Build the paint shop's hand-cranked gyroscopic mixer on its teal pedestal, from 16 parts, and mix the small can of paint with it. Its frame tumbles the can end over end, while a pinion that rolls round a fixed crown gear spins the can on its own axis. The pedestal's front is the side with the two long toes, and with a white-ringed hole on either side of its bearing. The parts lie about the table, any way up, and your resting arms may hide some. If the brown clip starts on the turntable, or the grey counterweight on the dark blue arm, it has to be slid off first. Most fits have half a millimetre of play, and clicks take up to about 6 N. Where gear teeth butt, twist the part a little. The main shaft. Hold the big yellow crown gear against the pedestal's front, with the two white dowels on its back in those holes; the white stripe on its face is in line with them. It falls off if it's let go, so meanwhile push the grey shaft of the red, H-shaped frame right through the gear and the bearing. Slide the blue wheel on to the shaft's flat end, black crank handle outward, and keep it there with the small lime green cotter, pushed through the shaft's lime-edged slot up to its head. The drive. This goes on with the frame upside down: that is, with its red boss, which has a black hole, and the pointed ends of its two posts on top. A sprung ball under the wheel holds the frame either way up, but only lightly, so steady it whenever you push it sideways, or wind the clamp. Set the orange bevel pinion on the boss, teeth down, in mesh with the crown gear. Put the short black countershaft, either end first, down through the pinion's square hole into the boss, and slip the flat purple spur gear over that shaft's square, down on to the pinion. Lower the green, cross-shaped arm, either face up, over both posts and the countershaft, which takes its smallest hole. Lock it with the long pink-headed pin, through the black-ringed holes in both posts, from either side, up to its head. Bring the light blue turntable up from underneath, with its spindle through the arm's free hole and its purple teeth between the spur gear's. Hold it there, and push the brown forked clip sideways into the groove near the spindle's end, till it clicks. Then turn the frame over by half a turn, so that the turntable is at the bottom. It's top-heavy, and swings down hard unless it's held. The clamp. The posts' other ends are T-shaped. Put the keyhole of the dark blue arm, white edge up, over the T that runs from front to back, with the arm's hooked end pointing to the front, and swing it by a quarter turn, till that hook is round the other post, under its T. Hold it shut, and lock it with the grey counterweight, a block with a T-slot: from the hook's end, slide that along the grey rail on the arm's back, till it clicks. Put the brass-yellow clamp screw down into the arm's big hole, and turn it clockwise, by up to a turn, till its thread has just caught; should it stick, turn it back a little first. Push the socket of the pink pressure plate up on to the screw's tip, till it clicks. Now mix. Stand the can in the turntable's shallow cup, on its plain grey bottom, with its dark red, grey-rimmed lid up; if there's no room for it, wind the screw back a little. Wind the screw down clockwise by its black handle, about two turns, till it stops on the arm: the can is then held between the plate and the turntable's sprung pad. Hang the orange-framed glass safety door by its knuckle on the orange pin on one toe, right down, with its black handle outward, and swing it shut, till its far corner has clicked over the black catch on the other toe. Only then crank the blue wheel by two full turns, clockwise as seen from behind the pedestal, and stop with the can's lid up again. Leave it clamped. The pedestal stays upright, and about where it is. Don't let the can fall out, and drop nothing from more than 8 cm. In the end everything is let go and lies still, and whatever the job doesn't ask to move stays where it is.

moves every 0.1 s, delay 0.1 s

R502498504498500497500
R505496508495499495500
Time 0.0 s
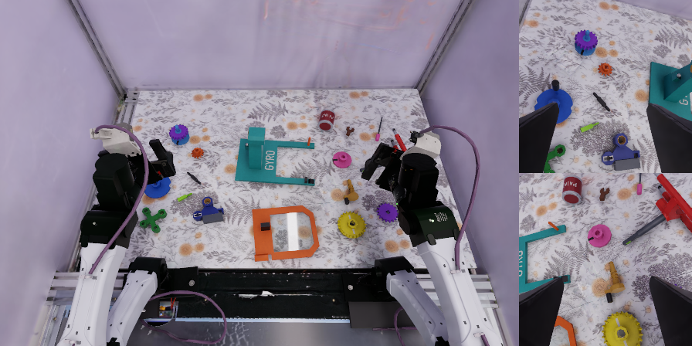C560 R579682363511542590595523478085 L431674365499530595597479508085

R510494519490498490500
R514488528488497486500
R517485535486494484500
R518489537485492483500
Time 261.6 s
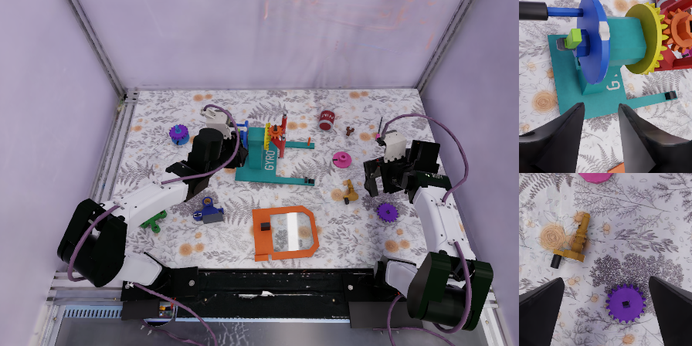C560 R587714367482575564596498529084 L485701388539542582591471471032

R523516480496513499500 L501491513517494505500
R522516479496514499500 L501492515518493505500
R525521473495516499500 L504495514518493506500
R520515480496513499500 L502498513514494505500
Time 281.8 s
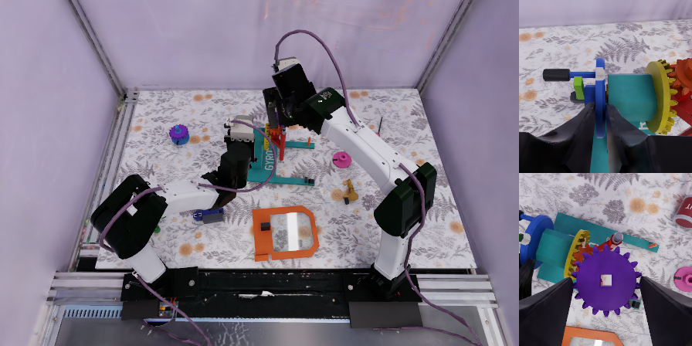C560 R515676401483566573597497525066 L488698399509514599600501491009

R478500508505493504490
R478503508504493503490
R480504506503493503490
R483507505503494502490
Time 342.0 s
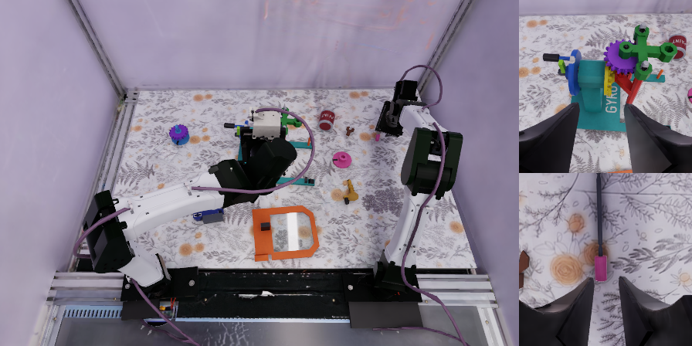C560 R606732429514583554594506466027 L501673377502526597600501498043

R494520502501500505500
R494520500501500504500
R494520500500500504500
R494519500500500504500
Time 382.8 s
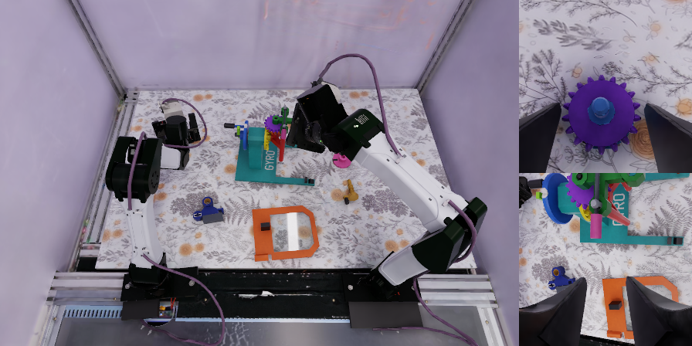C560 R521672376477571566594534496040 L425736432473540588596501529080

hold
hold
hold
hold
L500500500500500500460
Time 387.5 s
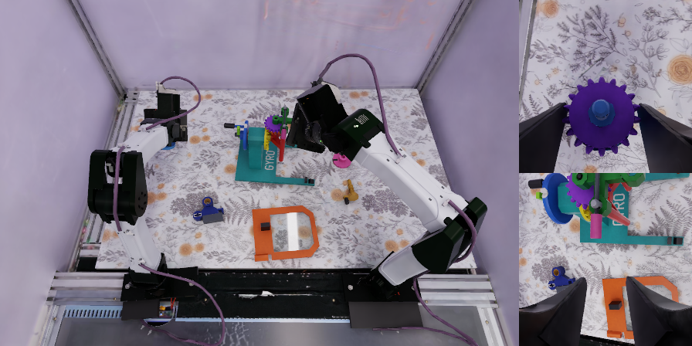C560 R521672376477571566594534496040 L419721412465571560593531518067

L486527446467505515490
L485526445466506515490
L485523444465507515490
L485521442465507515490
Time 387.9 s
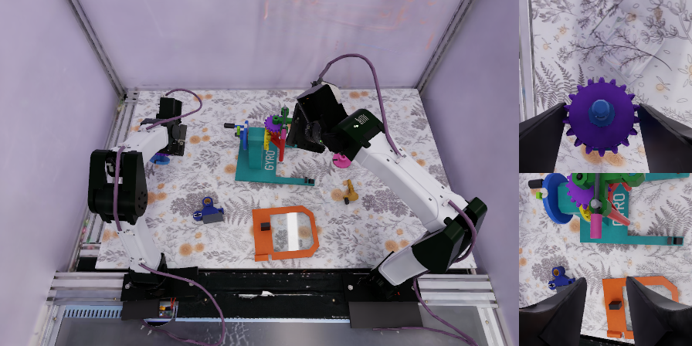C560 R521672376477571566594534496040 L415726400460581543591542506067

L485517441464508515490
L484513440464508515490
L485510439463509515490
L484507438462509515490
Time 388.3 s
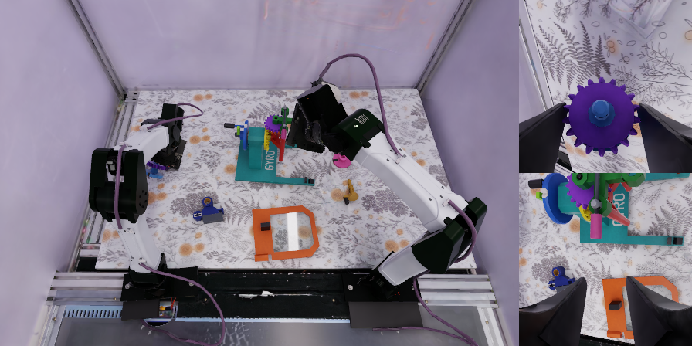C560 R521672376477571566594534496040 L412729388455585525587549491067

L485503438461510514490
L486500440462510513490
L488499450467509512490
L490502457471509510490
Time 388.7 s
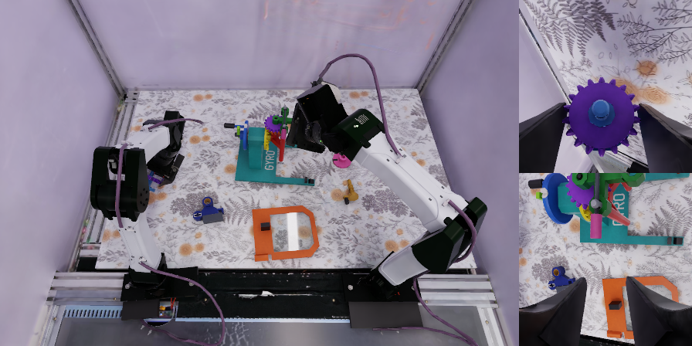C560 R521672376477571566594534496040 L409729376450586507582551474067

L491506462474508510490
L493511468478507508490
L494514472481506508490
L495514475484505507490
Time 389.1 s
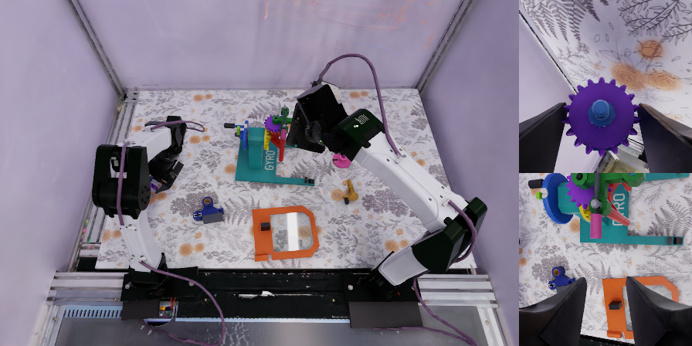C560 R521672376477571566594534496040 L408731373447585500580550467067

L495512479486505506490
L496508482488505506490
L496508483488505506490
L496509483488505506490
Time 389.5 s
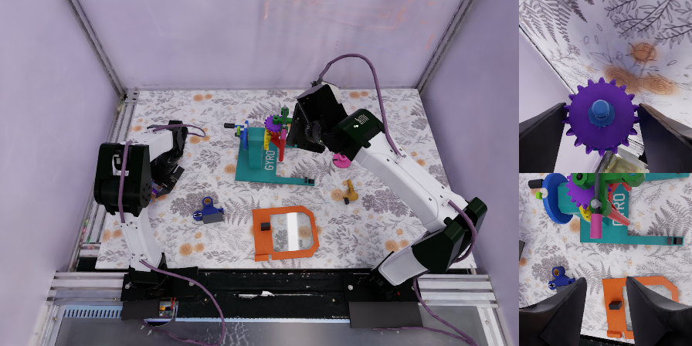C560 R521672376477571566594534496040 L408733372447585500580550466067

L496510482488505506490
L496509481488505506490
L496507481488504506490
L496504482488504506490
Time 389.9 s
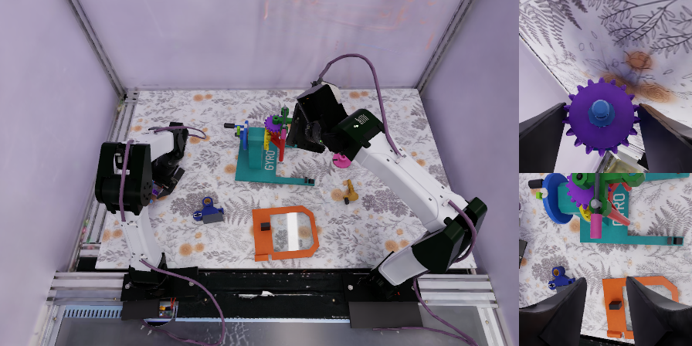C560 R521672376477571566594534496040 L408736372447585500580550465067

L496503482488504506490
L497503482488504505490
L497503482488504505490
L497503482488504505490
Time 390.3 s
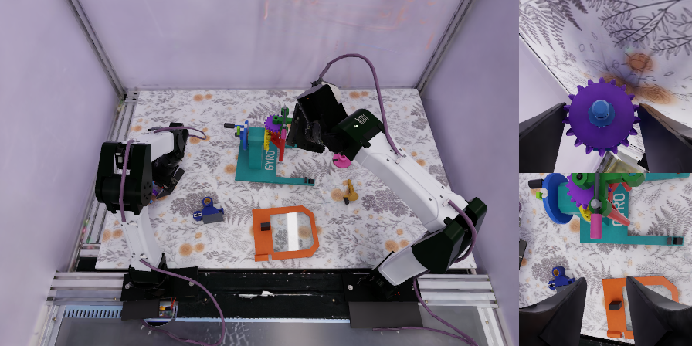C560 R521672376477571566594534496040 L407736372446584499579550465067

L497503482488504505490
L498502483490502503490
L498501487493501501490
L499500493
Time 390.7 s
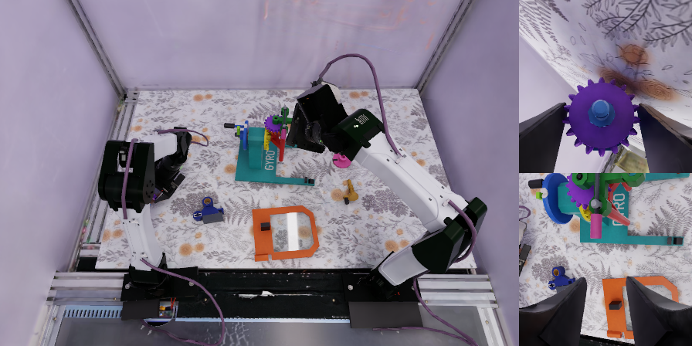C560 R521672376477571566594534496040 L407736368442581493575550457067

L500499498
hold
hold
hold
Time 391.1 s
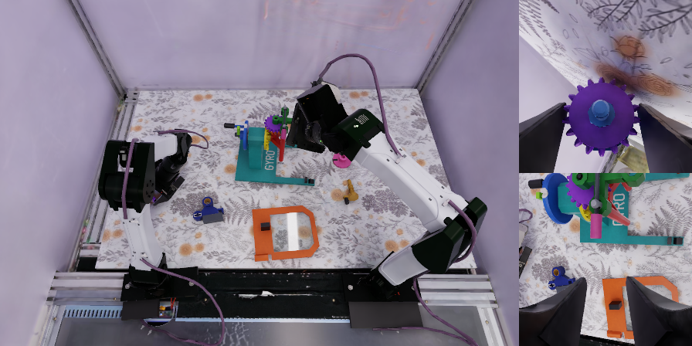C560 R521672376477571566594534496040 L407736367442581492575549456067

hold
L501499502
L501499502
L501499502
L501499502
L501499502
L499500498501500500514
L497501494500500500514
L497501494500500500513
L498500496
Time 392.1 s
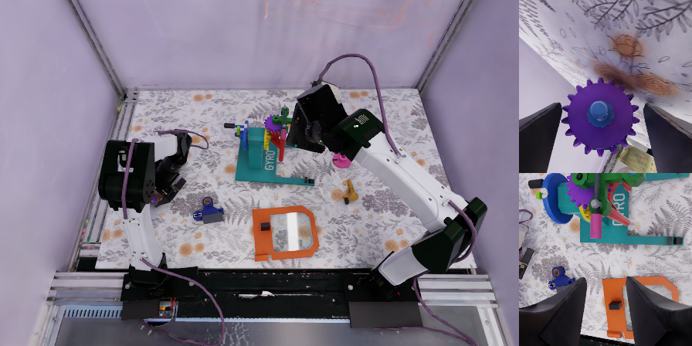C560 R521672376477571566594534496040 L406737366442581491575548455080

L502495502
L506492506
L513485511
L519479517
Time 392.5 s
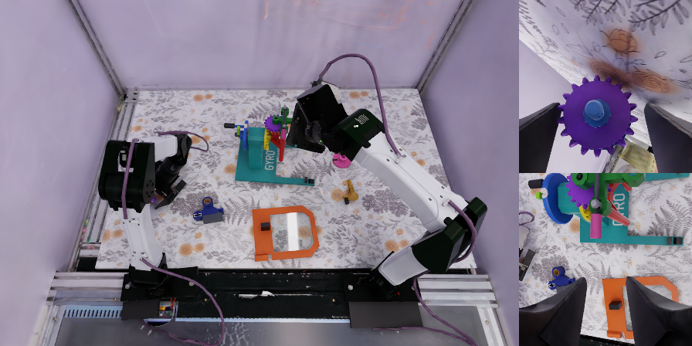C560 R521672376477571566594534496040 L407736366443581490575548455080

L524477519
L525479514
L516489504
L508496497497498501500
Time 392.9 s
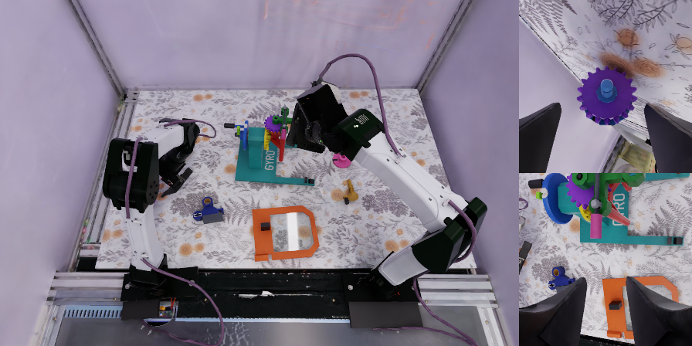C560 R521672376477571566594534496040 L414728373443582495575549456080

L502501495497498501500
L501502497
L501502499
L501503501
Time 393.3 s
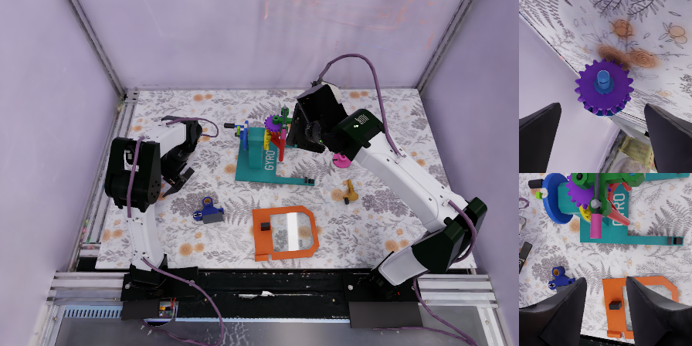C560 R521672376477571566594534496040 L414728371443582492575548455080

L501502502
L501501502
L501500502
hold
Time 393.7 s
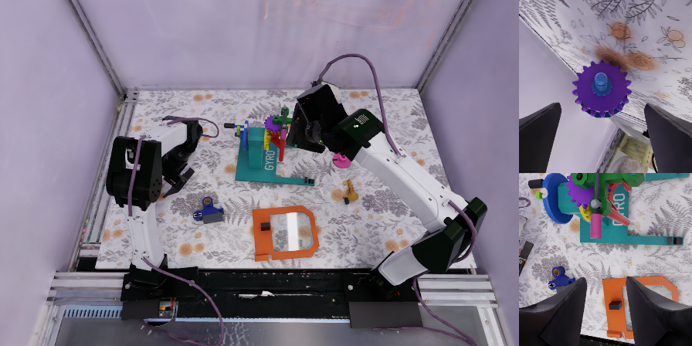C560 R521672376477571566594534496040 L414729371443581491576548456080

hold
L501496499504498502500
L501492496507496503500
L501486492514492505500
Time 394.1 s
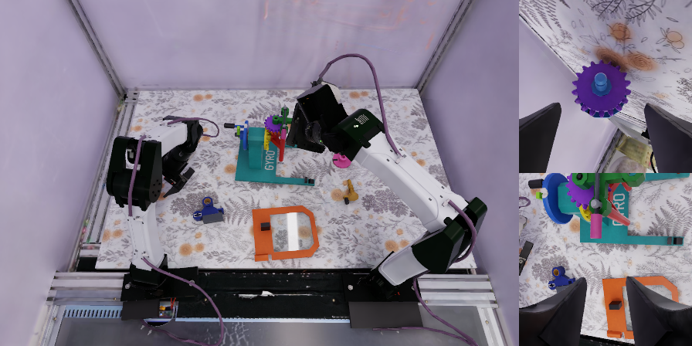C560 R521672376477571566594534496040 L415729372443581492576549458080

L500479489519490508500
L499474486524487509500
L499470489529486509500
L498473489530485508500
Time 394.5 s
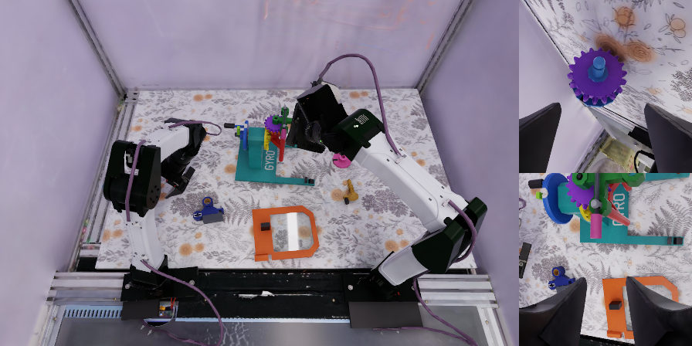C560 R521672376477571566594534496040 L417724368439579499576559474080

L496476488530485508500
L496479489530485507476
L496480490531486507476
L496481491532486506483
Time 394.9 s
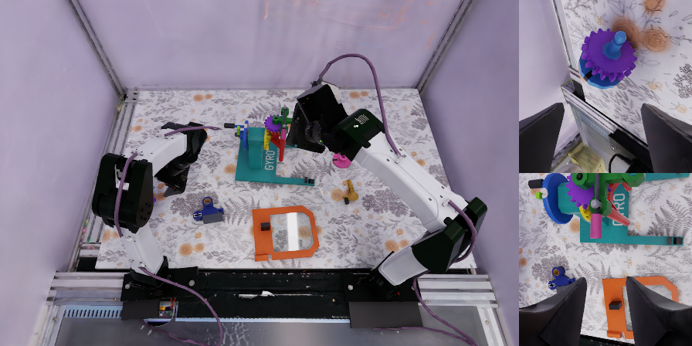C560 R521672376477571566594534496040 L417719364434575509575566500057

L495481491532486505500
L495484492533486504500
L494487493533486504500
L494494494533487503500
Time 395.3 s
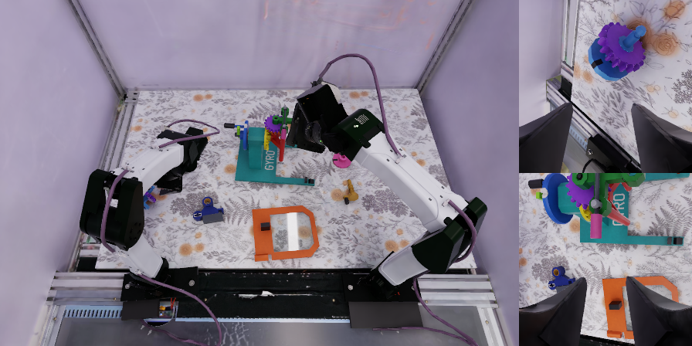C560 R521672376477571566594534496040 L418715360430569520572565526056

L494499496533487503500
L494502497534487502500
L495503498534487501500
L495503499535488500500
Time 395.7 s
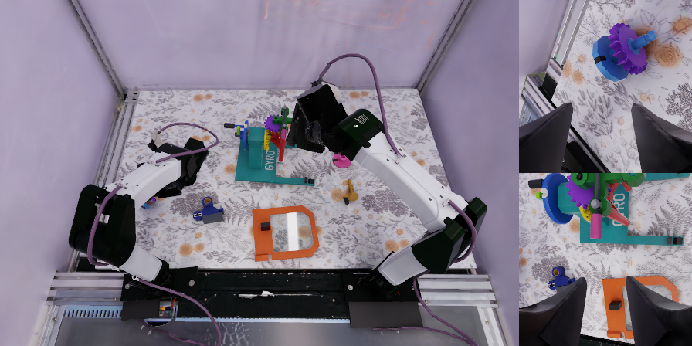C560 R521672376477571566594534496040 L417717357427562528567556549056

L494503500536488499500
L493503500536489498500
L493502500536489498500
L494502501535490497500
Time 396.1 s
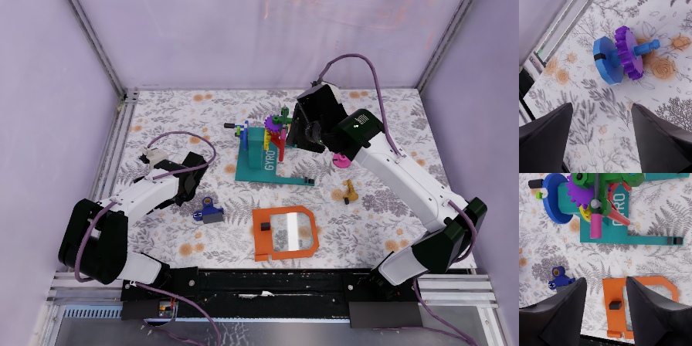C560 R521672376477571566594534496040 L416720355425556536562538568056

L494501502534490497500
L494499503528492498500
L494499503527492498500
L494499502528493498500
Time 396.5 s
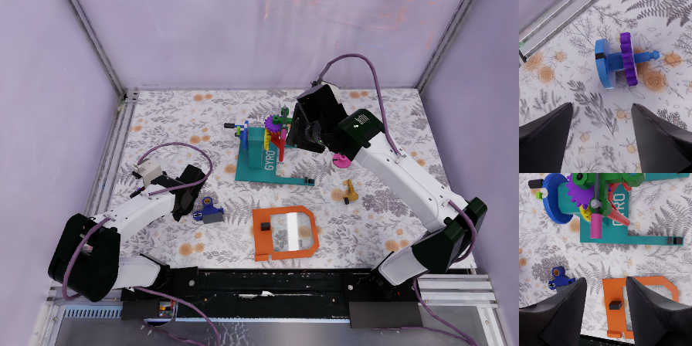C560 R521672376477571566594534496040 L416721354425550543558517580056

L494499500524494499500
L493498500521495499500
L494495503518495499500
L494496502514497501500
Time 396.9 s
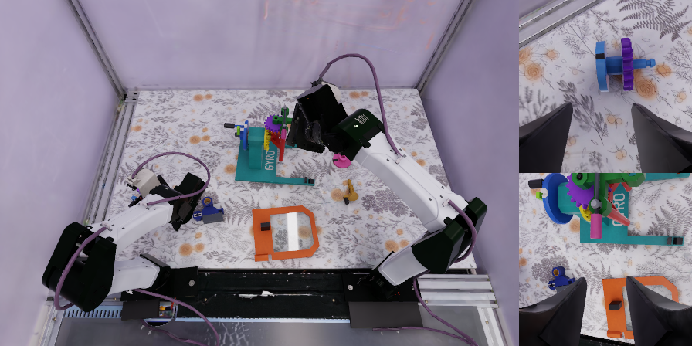C560 R521672376477571566594534496040 L416723354424545548554501584056

L495496501510498502500
L495496501507499503500
L495496501506499503500
L494497500505499503500
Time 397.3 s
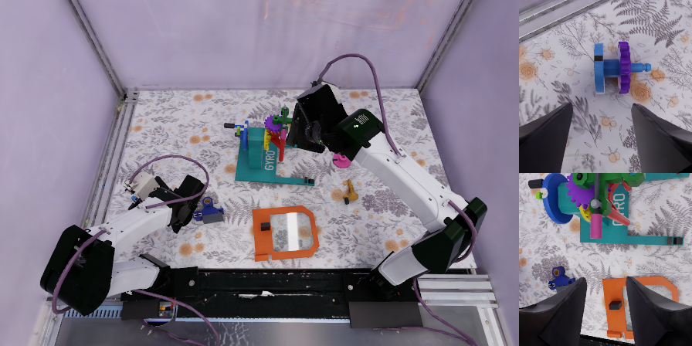C560 R521672376477571566594534496040 L416722354424543549553497585056

L495497500504499503500
L497498500502499502500
L498498501
hold
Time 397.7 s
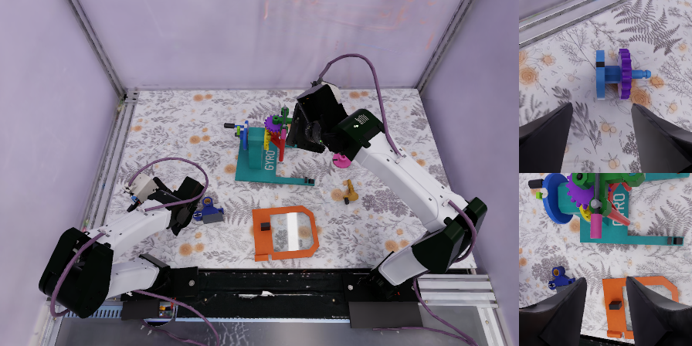C560 R521672376477571566594534496040 L414721354423539550552494585056

hold
hold
hold
L497508501499500500467
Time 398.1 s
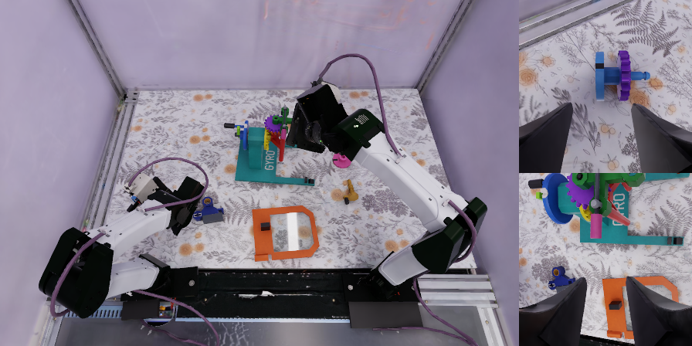C560 R521672376477571566594534496040 L414721355423539550552494585056

L494514503499499500467
L491522505498499500477
L489524507
L492522509
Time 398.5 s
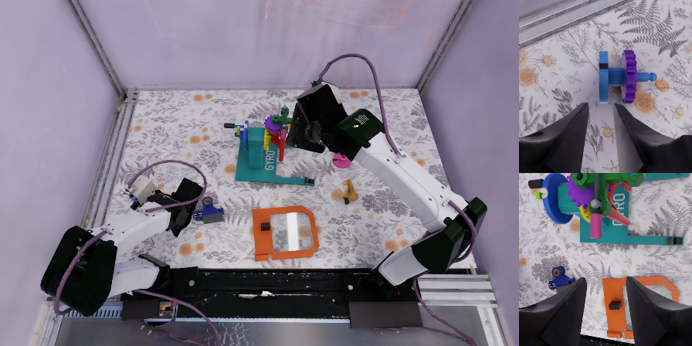C560 R521672376477571566594534496040 L411726354421538548551496586024

L497516509
L501513511500503497500
L501512510500503497500
L500513507499502497500
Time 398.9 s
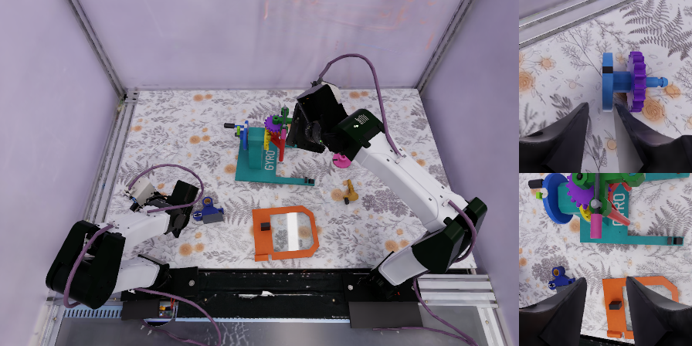C560 R521672376477571566594534496040 L410729356421537548551496586024

L500514506499502497500
L501512506499502497500
L501512506499502497500
L500512506499502496500
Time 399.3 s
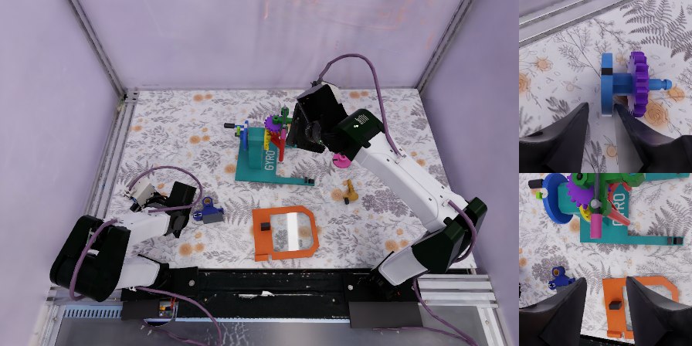C560 R521672376477571566594534496040 L408732357420536548550496586024

L501511505499502496500
L502509504499502496500
L504507504499503496500
L504506503499502497500
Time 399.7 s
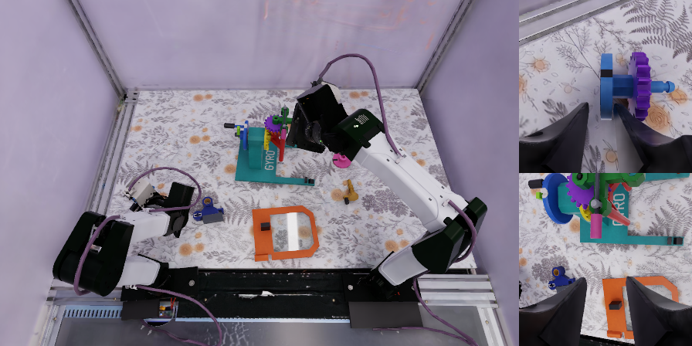C560 R521672376477571566594534496040 L408733358420537548550496586024

L503506502498502497500
L503506501498502497500
L503505501498502497500
L502503501
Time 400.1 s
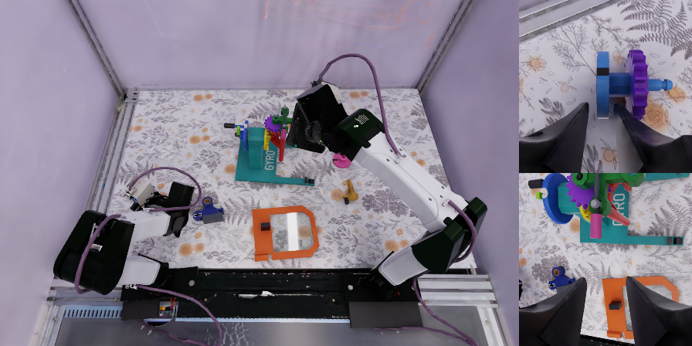C560 R521672376477571566594534496040 L408734358422538549551496586024

L501502500
hold
hold
hold
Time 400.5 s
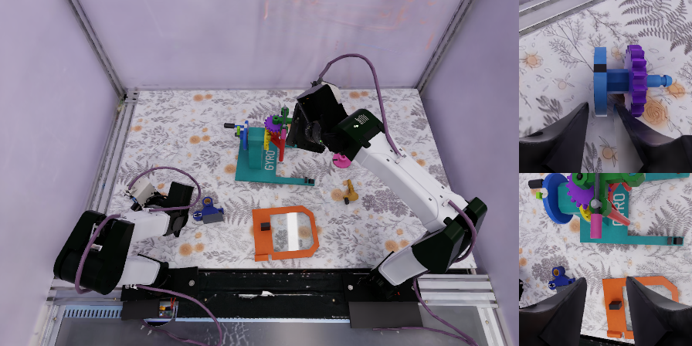C560 R521672376477571566594534496040 L409735358423540549552496585024

L499499500501499500476
L499499500501499500476
L499499500501499500485
L499499499501500500491
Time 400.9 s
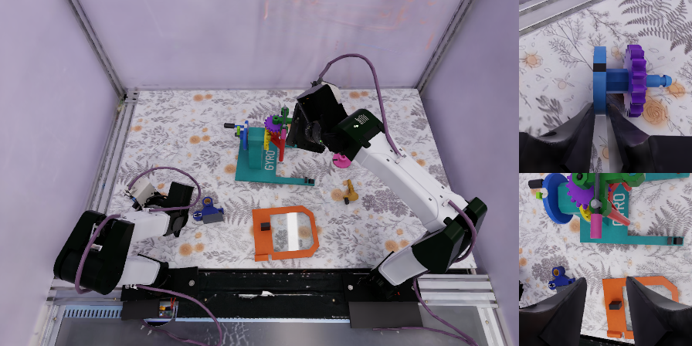C560 R521672376477571566594534496040 L409735358423540549552496585010

L499499500501500500491
L500499500501500500491
L500492500
L500484500499500501491
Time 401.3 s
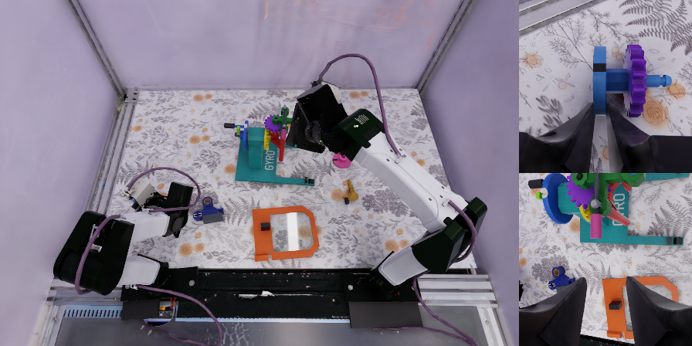C560 R521672376477571566594534496040 L409735358423540549552495585010

L501475500
L501467503
L502467505
L501472503
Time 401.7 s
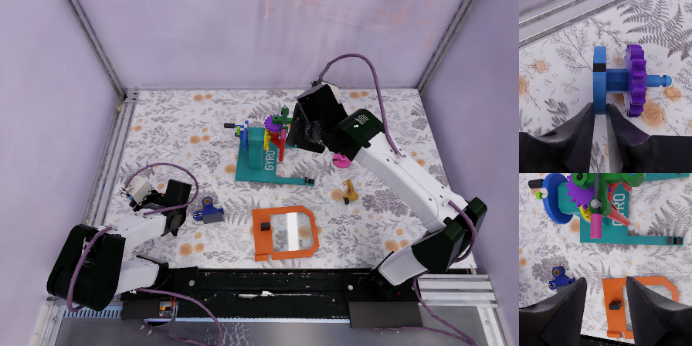C560 R521672376477571566594534496040 L408729358423540549552495585010

L501483500
L501490500
L501493502
L502492505
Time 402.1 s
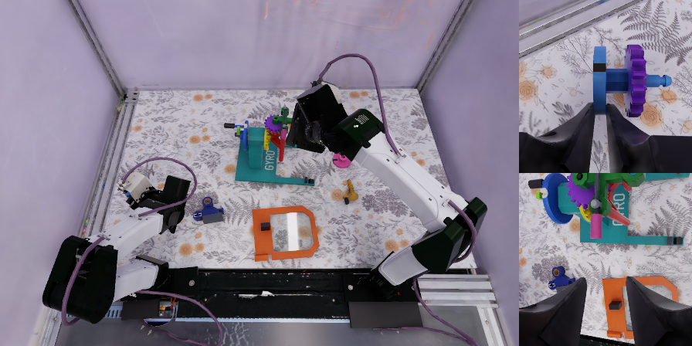C560 R521672376477571566594534496040 L408726356422541548552499585010

L503491507503500499491
L503491507504500499491
L503491507504500499491
L502494504
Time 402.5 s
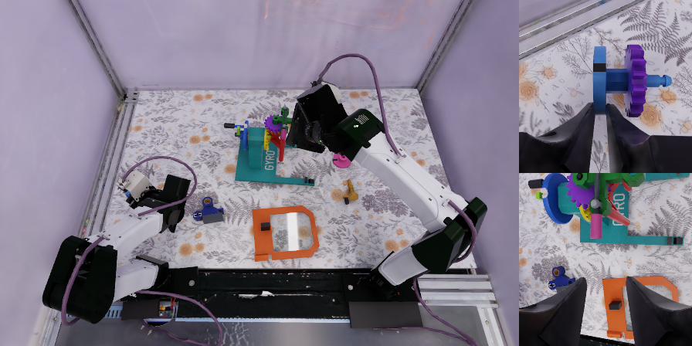C560 R521672376477571566594534496040 L408725357422540548552497585010

L501496502
L500498501
hold
hold
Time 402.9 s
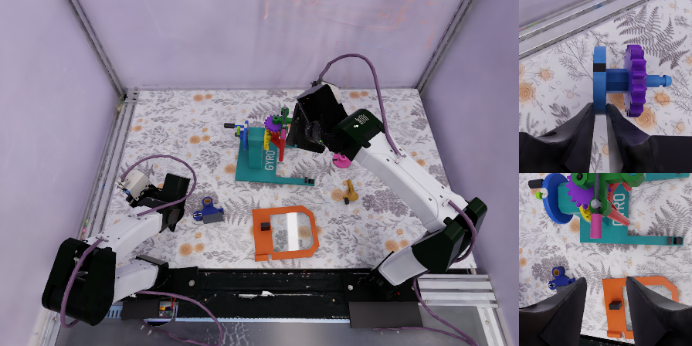C560 R521672376477571566594534496040 L408724358422540549552496585010

hold
R505500501499504500500 L510498508501503499491
R511501501499509500500 L520497515501506497491
R517501502499513500529 L533496522502510496491
R522501502499516500529 L540498523501511495491
R526501501499517499521 L543500522501512494491
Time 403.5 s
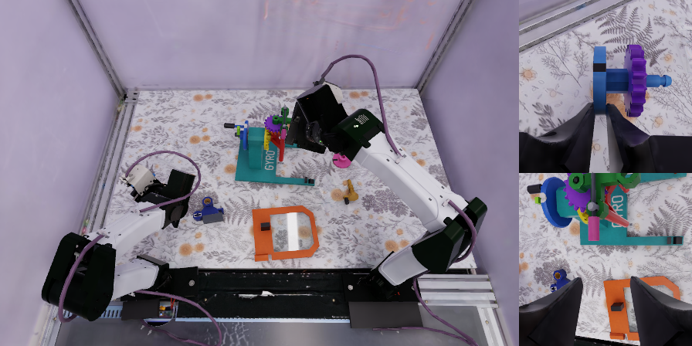C560 R523672377480571568593535490068 L416721364427540556558491581010

R523501499499515499500 L532502515500509494491
R525500498499515499500 L533503513500509494491
R527499497500516499500 L536504512499510494491
R530499497500517499500 L545503516499512493491
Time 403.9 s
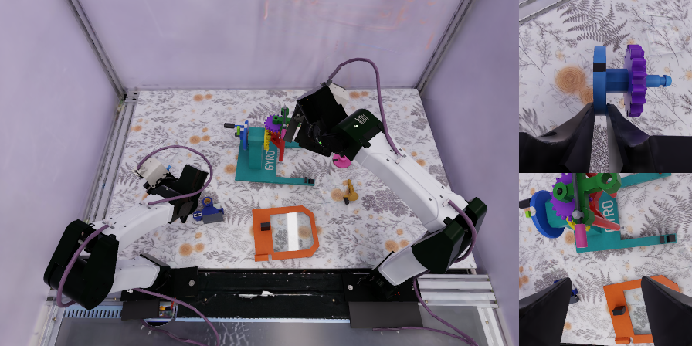C560 R526673377488572569592535480069 L426720369435542564564486575010

R528498497500515499500 L537504512499509494491
R526500497500513499500 L537504509499509494491
R523502497500511498500 L539506507498510494491
R522502496500511498500 L547506507498512494491
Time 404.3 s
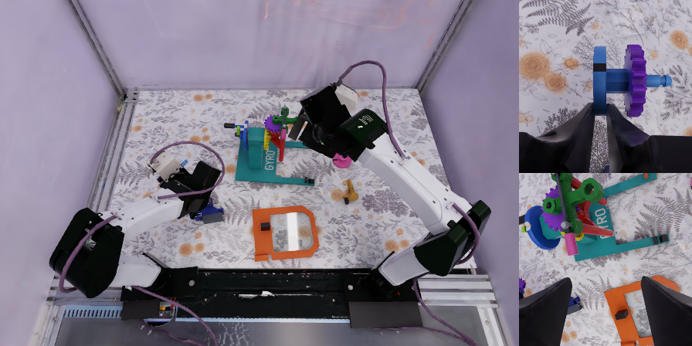C560 R530672377494571571589536472069 L437719373444544570570480568010

R521502496499509498500 L539506506497509495491
R518501496499508498500 L539506504497509494491
R516502496499506498500 L540506502497509494491
R515501497499505498500 L547506500497511494491
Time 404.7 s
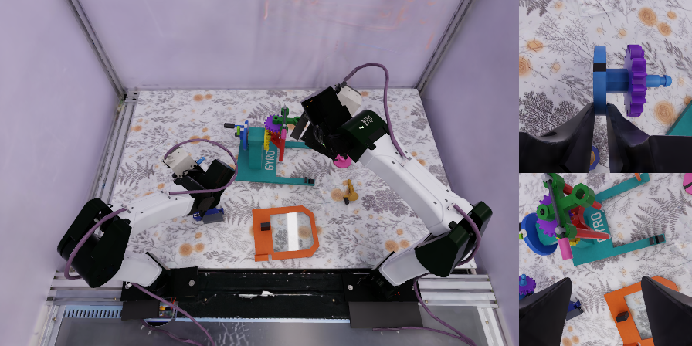C560 R531672377497571571587536468069 L449718376453547575575476562010

R514501497500504498500 L539507499497510495491
R514501497500504498500 L539508497497509495491
R512501497500504498500 L540508496497509495491
R508501498499503499500 L549507496497511494491
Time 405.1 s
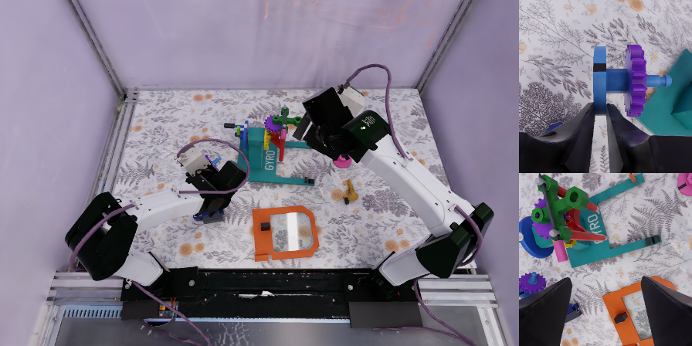C560 R534672377499571571587536465069 L461718376463549579579472554010

R504502499 L540507496497509495491
R501502500 L539507495497508493491
L540507496499508492491
L549506496499509490491
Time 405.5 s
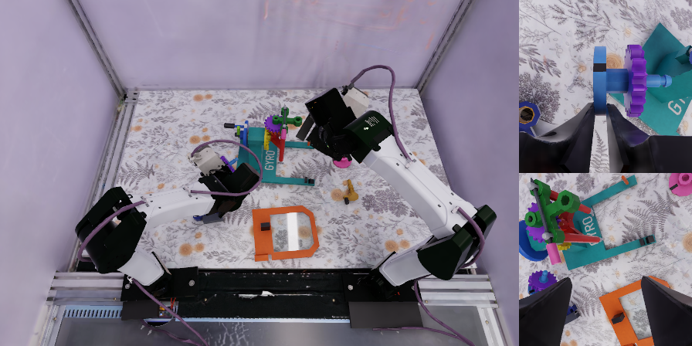C560 R535672376501571570586535464069 L473718375473551581582468548010

L541507496499508491491
L543504498501507488491
L545502499503507486491
L553500500504508483491
